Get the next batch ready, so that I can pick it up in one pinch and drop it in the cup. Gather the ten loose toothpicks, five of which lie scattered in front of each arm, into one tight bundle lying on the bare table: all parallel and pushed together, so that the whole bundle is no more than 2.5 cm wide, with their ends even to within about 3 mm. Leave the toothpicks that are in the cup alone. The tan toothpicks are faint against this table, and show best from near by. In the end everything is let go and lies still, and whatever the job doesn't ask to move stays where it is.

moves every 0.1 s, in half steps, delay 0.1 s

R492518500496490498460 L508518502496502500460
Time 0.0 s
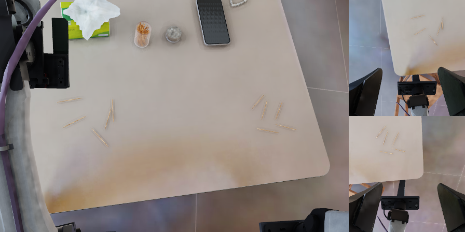C567 R628643328498588548600500505087 L466643315495588547600501509087

R484536499494478494460 L518538503492504500460
R476560497489464489460 L528560506486508501460
R468568494491454487479 L536568508486508501480
R466564494495448486486 L535566510488506503487
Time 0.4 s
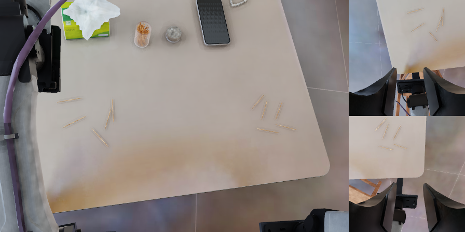C567 R625654328494592539598498518031 L470653315498592539600501503031

R466560496497446486500 L535566510490506503500
R466558498499444484500 L533566510490504503500
R466562500497444484500 L533568512490504503500
R468564498495444484500 L533570512488504501500
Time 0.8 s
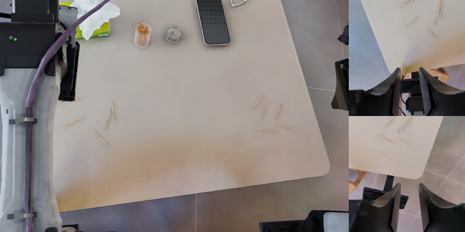C567 R619666326490595531590495543029 L476665315499595530600502497029

R470564498495444486500 L535574514486504501500
R472566500495444486500 L535580514484504501500
R472572498493444484500 L537584514484504503500
R470576500491444483500 L535584512484504503500
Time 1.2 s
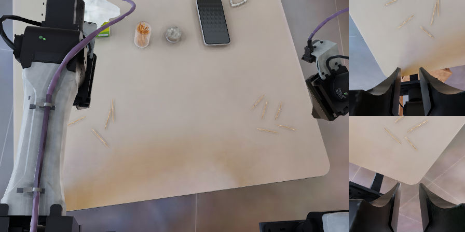C567 R614677325489596524575493566029 L482677316500598522600502492029

R470582500487444483500 L535582512482506503500
R472584500485444483500 L535582512482506501500
R474584498485444483500 L535582510482506501500
R474582496487444483500 L538582506482504501500
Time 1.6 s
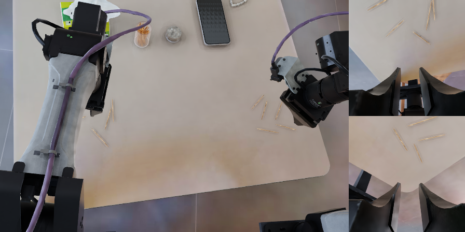C567 R608690325490599514553494584029 L487690318500599513599502487029

R476576497487448483500 L536576504482504501500
R482556497491460487500 L528558500486502501500
R486548497491466487500 L522550497486502501500
R490542495493470490500 L518542495488502501500
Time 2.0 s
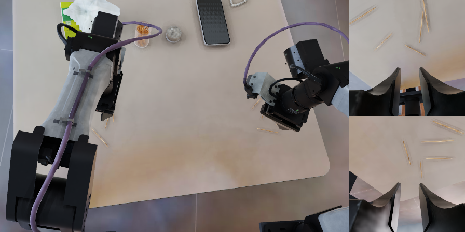C567 R604700325493599509534494594029 L492699320500600507599501483029

R493542490489472489500 L518542493486502501500
R495538486489476489500 L517538491486502501500
R497532486490478491500 L515532489488500501500
R499526486490482491500 L511524487488500501500
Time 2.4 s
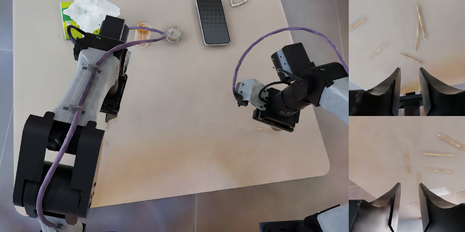C567 R602704326495600506523495597029 L494704321500600504598501481029

R501524486490484491500 L511522487488500501500
R499524484488486491500 L511524485488500501500
R499526482488484491500 L511524485488500501500
R499526482488484491500 L511522487488500501500
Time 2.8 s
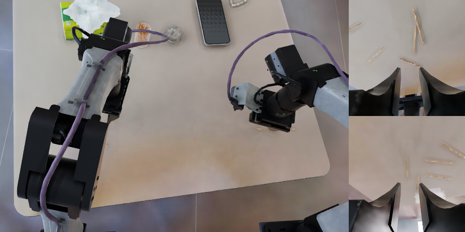C567 R601707326496600505518496598029 L495707322500600502598501480029

R503520480490488491500 L507518484488498501500
R505516482490492493500 L505514484490498501500
R507512480490494493500 L505508484492498502500
R507510482490494493500 L505506484492498502500
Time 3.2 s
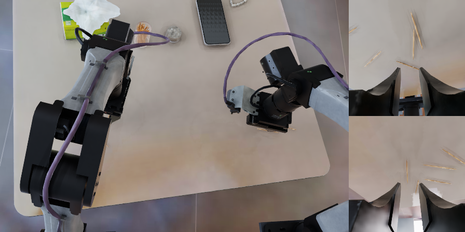C567 R600708326497600505515496599029 L496708322499600501598501480029

R507510480490496493500 L503506484492498502500
R507510480490496493500 L503506484492498502500
R507508480490496493500 L503506484492500502500
R507504482492498496500 L501504484492500502500
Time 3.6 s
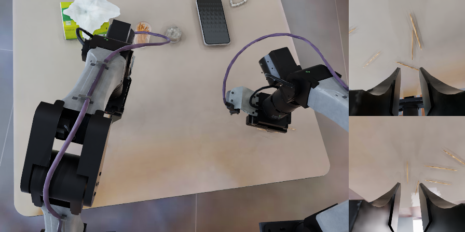C567 R600709326498600503513497599029 L496709322499600501598501480029

R507502484494498496500 L499502486492500502500
R505500486 L497500486494500502500
R502498492 L497500488
R500498496 L498498492
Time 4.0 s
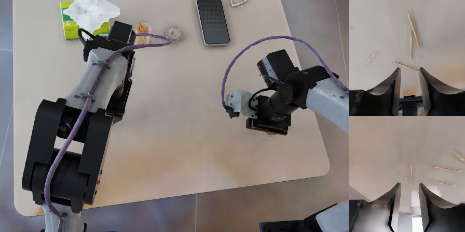C567 R601710324500600501512499599029 L496709321499600499598501480029

L498498494
L498500496
hold
hold
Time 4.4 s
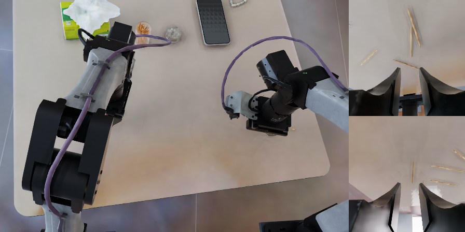C567 R601710323500600500512500599029 L496709320499600497598501480029

hold
R508504504 L502508494
R516512509 L503516488
R518522509 L504526492
R515530511502502502500 L506528504506500498500
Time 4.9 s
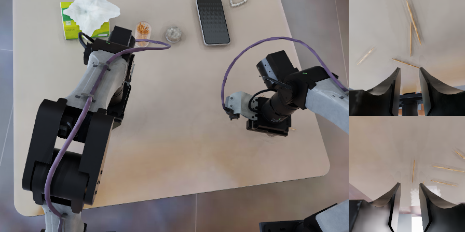C567 R602710323500600499511501599029 L496712315498600492598501480029

R509526515 L507520520510500497500
R505526518504504502500 L506522526512500497500
R501524518506504502500 L506522526512500497500
R501522516506504502500 L505522524510500499500
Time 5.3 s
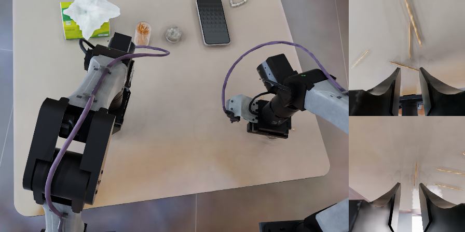C567 R603714323501600498511502599029 L496714315498600493598501480029

R503522514506504502500 L505520522510500499500
R503520516506502502500 L505518524510500499500
R501520516506502502500 L505518522510500499500
R503520516504504502500 L505520522510500499500
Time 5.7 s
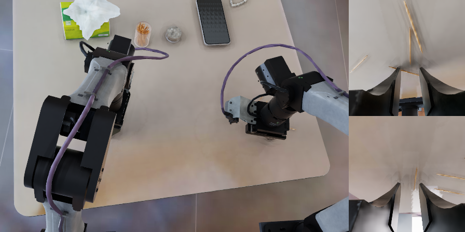C567 R603716323501600499511501599029 L496716315498600493598501480029

R503518516504504502500 L505522522510500497500
R503518516504504502500 L507524522510500497500
R503516514506504502500 L505524520508500498500
R503516514506504502500 L505524518508500498500
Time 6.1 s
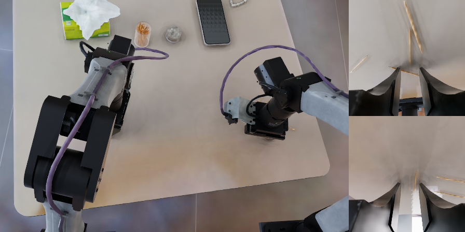C567 R603717323501600498511502599028 L496716315497600493598501480029

R503516514506504502500 L505524518508500498500
R503516514504504502500 L505524518508500498500
R503516514504504502500 L505524518508500498500
R503516514506504502500 L505524518508500498500
R503516514506504502500 L505524518508500498500
R503516514506504502500 L505524518508500496500
R503516514504504502500 L505524518508500496500
R503516514504504502500 L505524518508500496500
R503516514506504502500 L505524518508500496500
R503514514506504502500 L505524518508500496500
R503516514504504502500 L505524518508500496500
R503516514504504502472 L505524518508500496500
R503516514506504502472 L505524518508500496500
R503514510502504502486 L505524518508500496500
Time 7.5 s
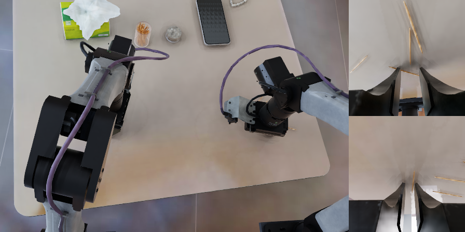C567 R603717324501600500511500599000 L496716315497600493598501480029

R504514506 L505524518508500496500
R504514506 L505524518508500496500
R502514506 L505524518508500496500
R502484504 L505490518508500496500
R502454506 L505456518508500496500
R500434506502514504500 L505452522510500497500
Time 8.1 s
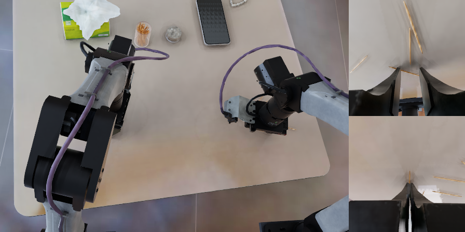C567 R604716324502600500512500599000 L496716315497600493598501480029

R496418508502522504500 L505448522510500497500
R477418511504536504500 L505454524510500497500
R465424508504546504500 L505460522510500497500
R443442509504554504500 L507464524512500497500
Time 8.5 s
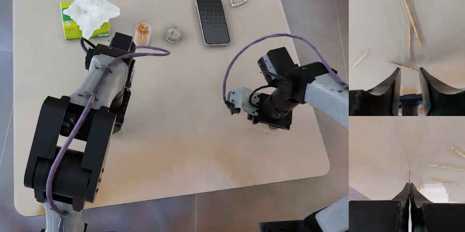C567 R602708327502600500524499597000 L496713315497600492598501480029

R425462508502558504500 L504468526512500497500
R411480507498558502500 L506470526512500497500
R409486507496560502500 L506474526512500497500
R409484509498562502500 L505478520510500497500
